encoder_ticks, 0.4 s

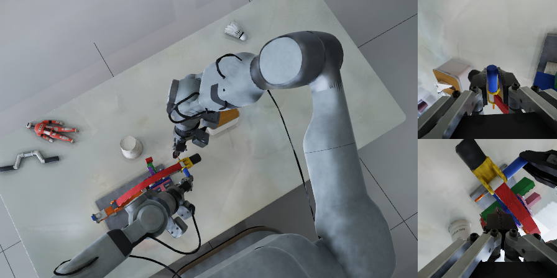R joints 42 75 -120 87 -65 27 22, 408 -24 171, -19 39 -90, -77 51 38, 0. L joints 16 -47 62 -115 57 1 45, 331 -31 138, 29 -47 -83, -4 86 -51, 14. Camera 143 0 1365, 21 -12 -97, -48 -88 0
2522,2896,682,3033,1313,2353,2299,0,2235,1514,2755,745,2697,2055,2558,14

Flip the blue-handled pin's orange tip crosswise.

2522,2900,690,3038,1117,2286,2344,0,2235,1514,2755,745,2697,2055,2558,0
